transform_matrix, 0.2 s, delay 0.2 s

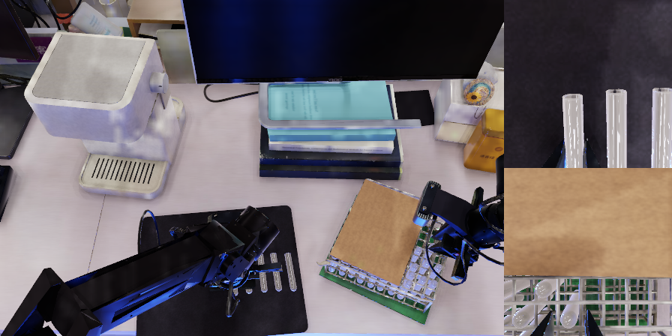R 355 -279 91, 17 40 -90, 91 -42 -2, 19. L 321 71 16, 26 2 -97, 7 -100 0, 10. Camera 3 -1 866, 54 4 -84, 2 -100 -4
right matrix: 0.385 0.908 0.165 0.355 0.813 -0.418 0.405 -0.279 0.437 -0.021 -0.899 0.091; gripper: 0.019
left matrix: 0.963 0.075 0.259 0.321 0.072 -0.997 0.022 0.071 0.260 -0.002 -0.966 0.016; gripper: 0.010

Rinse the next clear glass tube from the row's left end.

right matrix: 0.385 0.908 0.165 0.354 0.813 -0.418 0.405 -0.279 0.436 -0.021 -0.899 0.139; gripper: 0.018
left matrix: 0.855 0.052 0.516 0.345 0.046 -0.999 0.026 0.123 0.517 0.001 -0.856 0.069; gripper: 0.005
